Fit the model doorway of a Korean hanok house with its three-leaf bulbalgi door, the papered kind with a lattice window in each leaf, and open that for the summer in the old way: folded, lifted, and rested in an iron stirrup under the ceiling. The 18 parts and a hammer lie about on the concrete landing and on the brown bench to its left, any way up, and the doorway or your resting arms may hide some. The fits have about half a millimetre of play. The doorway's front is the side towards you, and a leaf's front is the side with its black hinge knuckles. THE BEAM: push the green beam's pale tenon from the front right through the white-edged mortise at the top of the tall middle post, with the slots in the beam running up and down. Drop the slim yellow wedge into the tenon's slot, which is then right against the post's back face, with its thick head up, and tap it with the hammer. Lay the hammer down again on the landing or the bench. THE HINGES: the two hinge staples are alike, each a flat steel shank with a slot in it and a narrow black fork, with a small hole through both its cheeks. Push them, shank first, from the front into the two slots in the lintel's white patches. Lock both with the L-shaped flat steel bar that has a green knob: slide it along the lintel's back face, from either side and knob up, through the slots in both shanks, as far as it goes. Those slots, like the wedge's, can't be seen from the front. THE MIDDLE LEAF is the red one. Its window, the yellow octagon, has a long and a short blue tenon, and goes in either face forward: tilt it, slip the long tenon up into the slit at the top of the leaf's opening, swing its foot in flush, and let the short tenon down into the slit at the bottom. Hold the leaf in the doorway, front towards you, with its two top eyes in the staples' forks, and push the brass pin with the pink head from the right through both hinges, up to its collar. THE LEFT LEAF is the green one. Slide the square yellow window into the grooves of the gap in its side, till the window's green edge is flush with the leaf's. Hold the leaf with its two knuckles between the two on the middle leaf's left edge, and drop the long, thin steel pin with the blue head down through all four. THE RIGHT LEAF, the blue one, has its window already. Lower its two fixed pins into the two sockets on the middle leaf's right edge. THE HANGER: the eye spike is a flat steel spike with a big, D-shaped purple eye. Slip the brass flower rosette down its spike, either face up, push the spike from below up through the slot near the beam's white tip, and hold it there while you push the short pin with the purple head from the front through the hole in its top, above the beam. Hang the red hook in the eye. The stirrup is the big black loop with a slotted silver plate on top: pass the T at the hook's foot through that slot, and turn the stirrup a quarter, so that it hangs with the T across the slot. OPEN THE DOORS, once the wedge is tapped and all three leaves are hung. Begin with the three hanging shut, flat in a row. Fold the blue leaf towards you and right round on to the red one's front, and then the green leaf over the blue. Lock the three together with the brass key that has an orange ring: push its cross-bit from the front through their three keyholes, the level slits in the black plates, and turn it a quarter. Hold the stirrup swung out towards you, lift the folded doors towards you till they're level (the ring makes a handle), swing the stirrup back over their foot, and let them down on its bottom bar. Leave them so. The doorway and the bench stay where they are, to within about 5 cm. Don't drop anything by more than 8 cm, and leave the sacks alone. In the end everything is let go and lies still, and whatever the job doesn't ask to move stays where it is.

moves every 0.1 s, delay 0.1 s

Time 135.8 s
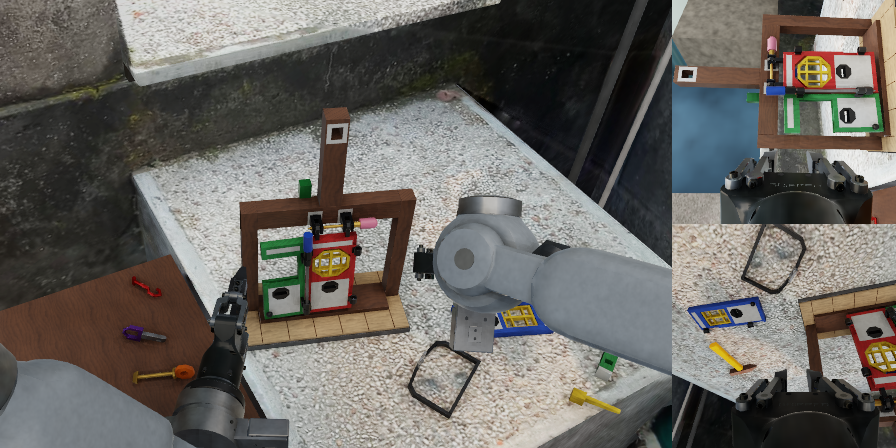C543 R547673418504574567400501504023e610591311 L480675410508506599501600494036e426594324

R566519507498511499500e526520488 L464498490495497500500e489475480
R565519506498510500500e525521488 L465497490495497500500e493474479
R565521505497510501500 L464497490495498501500
R566520506497511500500 L464496490496498500500
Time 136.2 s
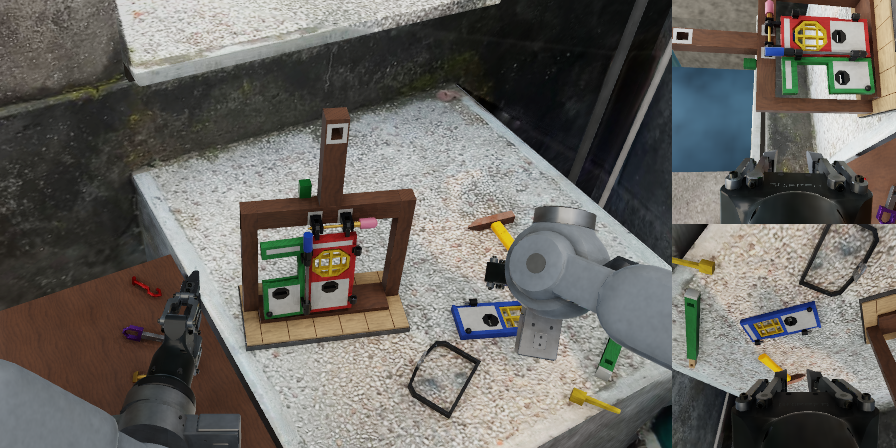C543 R574680420513576564402502518023e620598306 L465674406504514599501599486036e420585316

R567520507497511499500 L463498490496497500500
R567520506497510500500 L464497490495497500500e495478476
R567520506498510500500 L464497490495497500500e498476474
R568520506498511500500 L465495490496497500500
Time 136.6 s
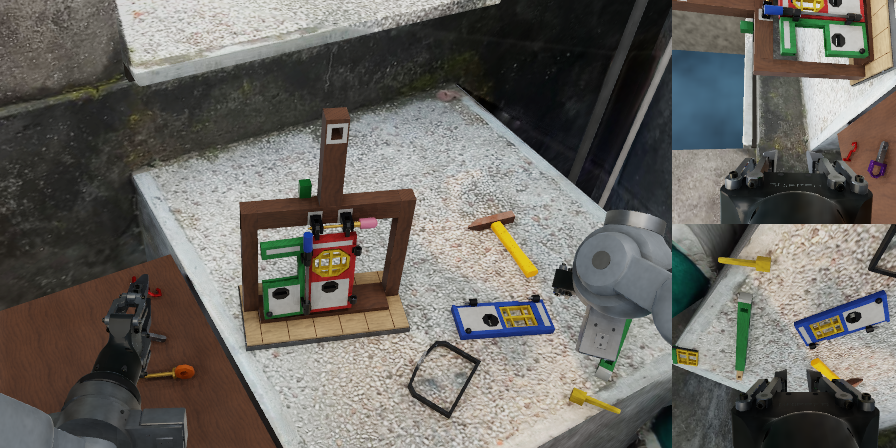C543 R600687422522578559405503532023e625603302 L450674403500521598501598479036e413577306

R567520505497511499500 L464497490495497500500
R568519506497511499500 L465497491496498500500
R567519506498510500500e504515503 L467496492497498500500
R569520505498511499500e502515505 L469498492496497500500
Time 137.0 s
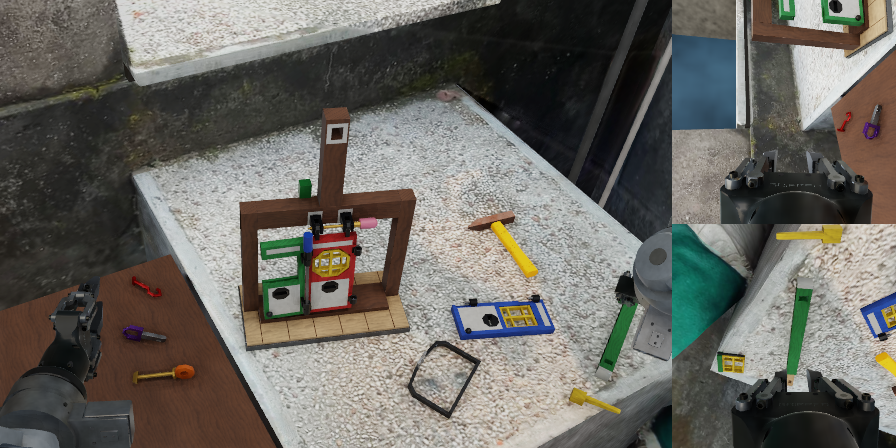C543 R627694424530580553411504545023e627608301 L436673400497528596502596472036e409570296

R566520505498511500500 L476497494497498500500
R562517506498510500500 L479497495498498500500
R553514505498508499500 L483498495
R545512503498507499500 L487497496499499500500
